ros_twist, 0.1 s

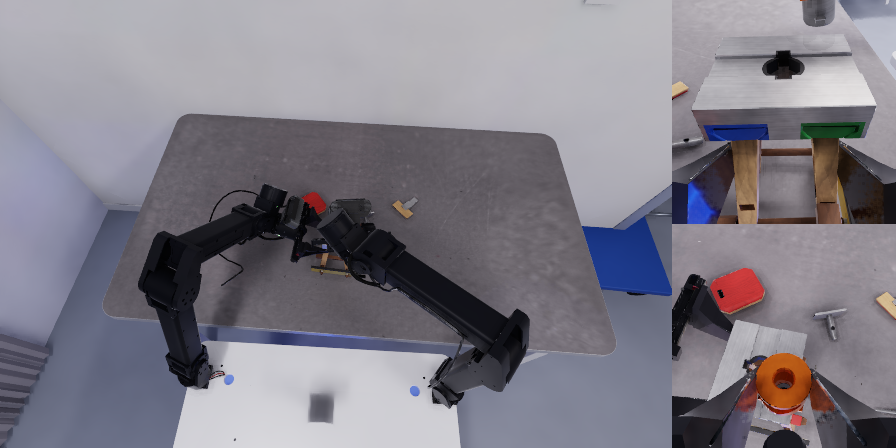R 310 -47 225, 69 11 -72, 14 -99 -2, 32. L 335 5 125, -8 -92 -39, -100 9 -1, 61. Camera -108 -41 973, 50 3 -86, 5 -100 0

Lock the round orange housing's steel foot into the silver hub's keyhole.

right_twist: {linear: {x: 0.026, y: 0.032, z: -0.009}, angular: {x: -0.05, y: -0.12, z: 0.02}}
right_gripper: {position: 0.000}
left_twist: {linear: {x: 0.000, y: 0.000, z: 0.000}, angular: {x: 0.00, y: 0.00, z: 0.00}}
left_gripper: {position: 0.021}
